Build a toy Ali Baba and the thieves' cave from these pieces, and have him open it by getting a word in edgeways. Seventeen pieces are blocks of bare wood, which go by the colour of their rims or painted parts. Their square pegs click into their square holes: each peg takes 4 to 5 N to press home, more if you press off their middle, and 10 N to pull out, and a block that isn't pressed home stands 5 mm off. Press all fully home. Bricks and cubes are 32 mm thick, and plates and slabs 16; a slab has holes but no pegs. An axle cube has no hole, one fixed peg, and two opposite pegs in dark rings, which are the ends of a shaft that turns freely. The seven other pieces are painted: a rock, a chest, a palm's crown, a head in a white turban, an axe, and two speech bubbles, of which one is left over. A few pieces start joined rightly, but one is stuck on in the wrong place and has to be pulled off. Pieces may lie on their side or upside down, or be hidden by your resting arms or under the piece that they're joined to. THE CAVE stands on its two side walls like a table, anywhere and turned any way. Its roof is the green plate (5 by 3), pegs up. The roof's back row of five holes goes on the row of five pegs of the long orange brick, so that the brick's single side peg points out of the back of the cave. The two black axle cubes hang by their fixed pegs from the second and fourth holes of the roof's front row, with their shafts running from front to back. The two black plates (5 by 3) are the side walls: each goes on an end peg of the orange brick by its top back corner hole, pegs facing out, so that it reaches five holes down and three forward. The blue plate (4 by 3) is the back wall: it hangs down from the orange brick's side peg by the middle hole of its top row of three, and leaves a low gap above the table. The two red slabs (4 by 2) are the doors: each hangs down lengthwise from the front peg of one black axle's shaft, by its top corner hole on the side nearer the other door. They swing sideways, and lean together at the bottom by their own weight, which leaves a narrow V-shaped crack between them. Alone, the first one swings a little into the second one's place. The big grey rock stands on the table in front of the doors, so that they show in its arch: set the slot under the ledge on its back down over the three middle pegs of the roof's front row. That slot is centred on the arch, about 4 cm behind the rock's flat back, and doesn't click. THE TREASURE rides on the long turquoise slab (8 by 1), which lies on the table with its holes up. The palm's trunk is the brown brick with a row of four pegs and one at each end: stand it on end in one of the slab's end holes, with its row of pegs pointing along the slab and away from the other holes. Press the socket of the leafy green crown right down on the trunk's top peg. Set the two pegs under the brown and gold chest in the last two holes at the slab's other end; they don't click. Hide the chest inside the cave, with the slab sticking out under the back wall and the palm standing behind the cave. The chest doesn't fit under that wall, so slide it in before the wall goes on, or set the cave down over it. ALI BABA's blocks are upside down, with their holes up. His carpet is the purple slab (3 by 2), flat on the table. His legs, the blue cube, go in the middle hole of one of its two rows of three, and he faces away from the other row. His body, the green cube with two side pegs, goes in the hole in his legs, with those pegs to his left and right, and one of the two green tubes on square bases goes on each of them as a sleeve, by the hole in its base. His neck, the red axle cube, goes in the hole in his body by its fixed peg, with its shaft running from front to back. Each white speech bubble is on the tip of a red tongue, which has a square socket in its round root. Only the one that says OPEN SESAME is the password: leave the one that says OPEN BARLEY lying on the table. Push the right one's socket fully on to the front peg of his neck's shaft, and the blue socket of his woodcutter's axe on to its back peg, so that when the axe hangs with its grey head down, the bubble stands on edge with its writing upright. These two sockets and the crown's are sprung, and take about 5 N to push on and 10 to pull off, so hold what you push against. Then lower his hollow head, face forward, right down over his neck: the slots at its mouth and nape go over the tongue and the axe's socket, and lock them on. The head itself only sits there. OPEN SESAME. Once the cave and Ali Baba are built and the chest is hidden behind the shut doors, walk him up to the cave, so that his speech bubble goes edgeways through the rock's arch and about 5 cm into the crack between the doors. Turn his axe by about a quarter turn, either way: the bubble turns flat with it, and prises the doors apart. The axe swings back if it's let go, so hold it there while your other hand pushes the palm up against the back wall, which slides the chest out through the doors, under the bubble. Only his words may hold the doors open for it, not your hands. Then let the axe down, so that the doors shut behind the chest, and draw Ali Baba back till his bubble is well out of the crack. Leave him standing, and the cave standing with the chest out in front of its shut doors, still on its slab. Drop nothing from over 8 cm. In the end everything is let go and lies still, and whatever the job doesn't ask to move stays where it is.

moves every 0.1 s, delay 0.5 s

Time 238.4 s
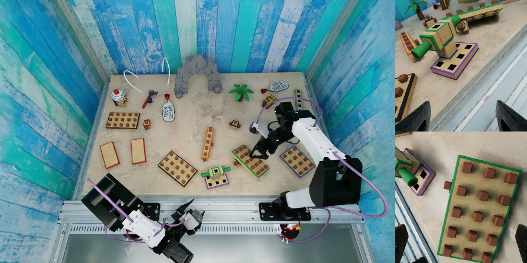C560 R554708345447585495554538575090 L495722293561528574569526433059

R508507494492506498500
R508508493492506498500
R508509493492506498500
R507509492492505498500
R505508492492504498500
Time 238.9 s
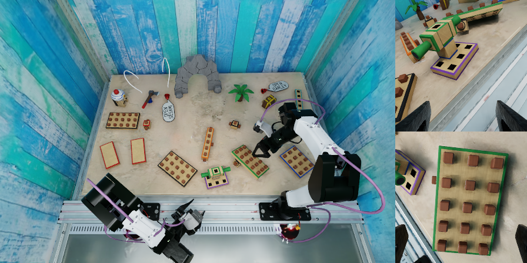C560 R558710346449586495562541567090 L495722293561528574569526433059

R503507491493503498500
R502506491494503499500
R502505491494503499500
R502505491494502499500
R502505491494502499500
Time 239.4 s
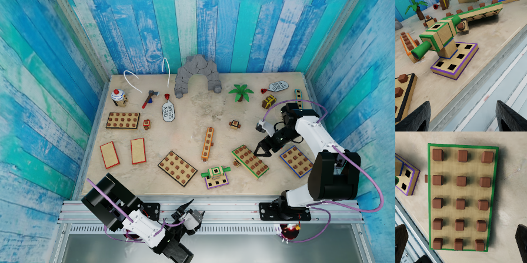C560 R560711347450586495565542563090 L495722293561528574569526433059

R502505491494502499500
R502505491494502499500
R502505491494502499500
R502505491495502499500
R502505492495502499500
R501504493496501500500
R501503495497501500500
R501503495497501500500
R501503495497501500500
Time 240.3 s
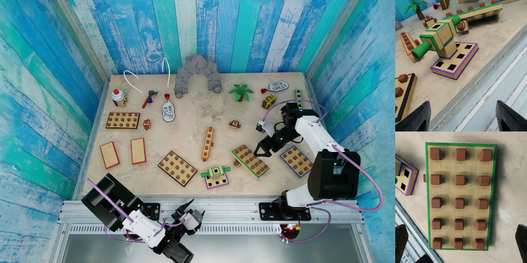C560 R560712346450587494566542562090 L495722293561528574569526433059

R500502495497501500500
R500502495497501500500
R500502496
R500502496
R500502496
R500501496
R500501496
R500501497
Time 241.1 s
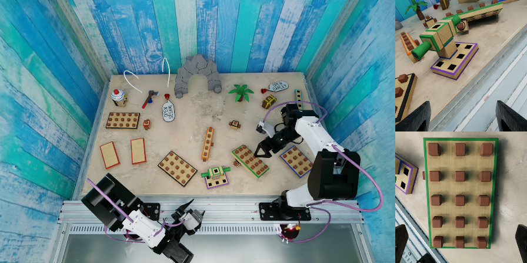C560 R561713345451587493567543560090 L495722293561528574569526433059

R500501497
R500501497
R496508496
R492515495
R493514496499501500500
R491513502
R490512506503500500500
R489512506504499500500
R490511506504499500500
R491510507504500500500
R491509507504500500500
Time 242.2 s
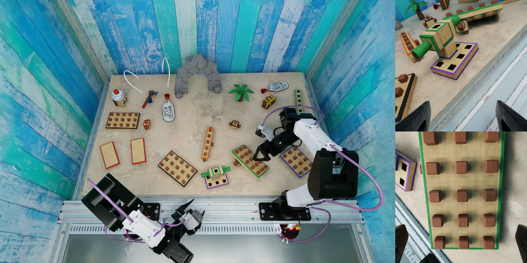C560 R560717342451586490569546556090 L495722293561528574569526433059

R492507506503499500500
R492507506503499501500
R493507506503499501500
R493506505503499501500
R494503505504498501500
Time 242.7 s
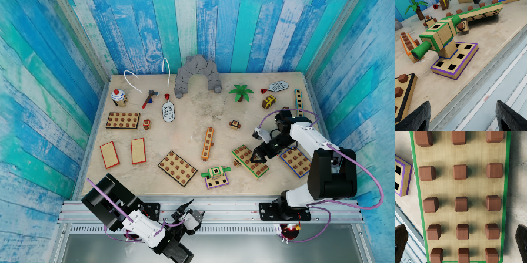C560 R558720342451587490569546556090 L495722293561528574569526433059

R494501505504498501500
R495501505503498501500
R495500504503498501500
R495500504503498501500
R495500504503498501500
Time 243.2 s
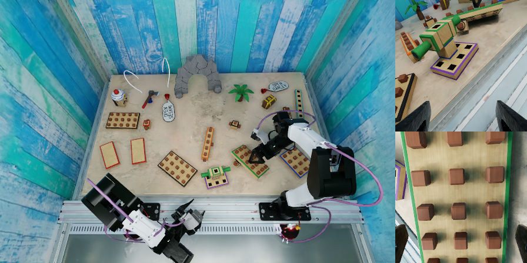C560 R557723342451587490570545555090 L495722293561528574569526433059

R495500504503498501500
R495500504503498501500
R496500504503499501500
R497500503
R498500502
R498499501
R498499501
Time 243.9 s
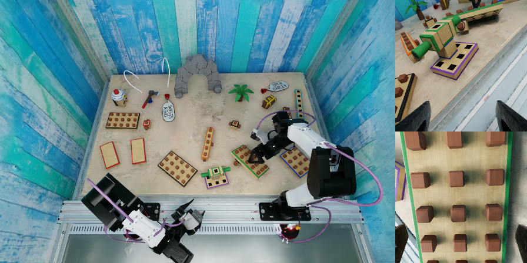C560 R556723342451587491569545557090 L495722293561528574569526433059

R498499500
R498499500
R498499500
R498499500
R498499500
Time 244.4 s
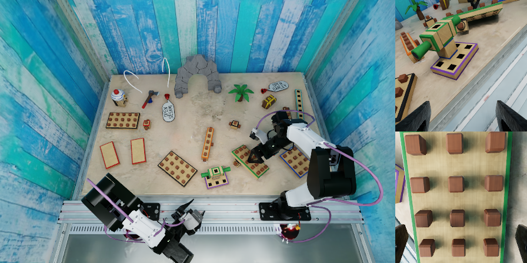C560 R556723343451587492569544558090 L495722293561528574569526433059

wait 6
R498500500
R497502500
R497503500
R497504501
R497505501
R496505501
R497506501
R497505502
R498504502
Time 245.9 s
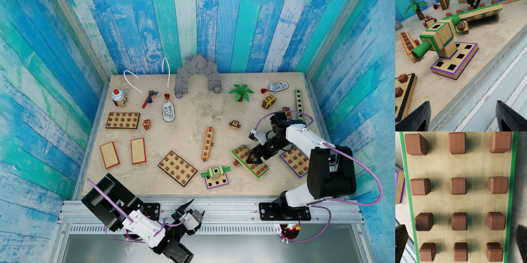C560 R555724343451587492569544558090 L495722293561528574569526433059

R498503501
R499503501
R500502500
R500502500
R500502500
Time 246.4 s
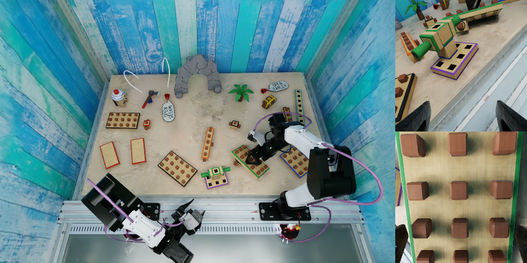C560 R554726343451587493569544558090 L495722293561528574569526433059

R500502500
R500502500
R500502500
R500502500
R500502500
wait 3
R500500500500500500460
R500500500500500500460
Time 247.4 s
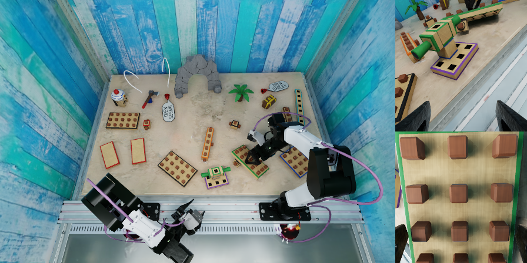C560 R554726343451587493569544558090 L495722293561528574569526433059

R501500500500500499460
R501500500500500499460
R501500501500500499460
hold
hold
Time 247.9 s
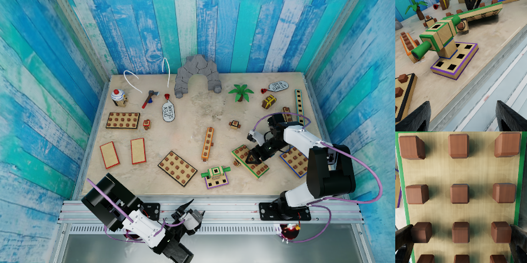C560 R553726343450586492568545558077 L495722293561528574569526433059

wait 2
R501490500 L502491504498499501500
R501480500 L503481508497498502500
R501468500 L504470517493496505500
R501458501 L504465525490495509500
R502454506501503497490 L505471531487495512500
R503455510499507494490 L504479534485497515500
R504466507498507493490 L503491524487501515500
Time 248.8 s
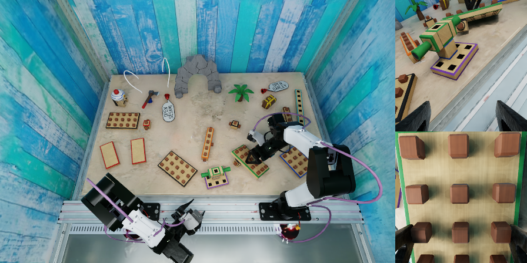C560 R553726343450586492569545557077 L495720293562528574569525433059

R505470509497509491490 L508495523486504512500
R507472510496512489490 L513496524484507509500
R507471514496513488490 L516494527482506505500
R507475517497514488490 L524489527484509499500
R508479516496515488490 L532486524486512494500
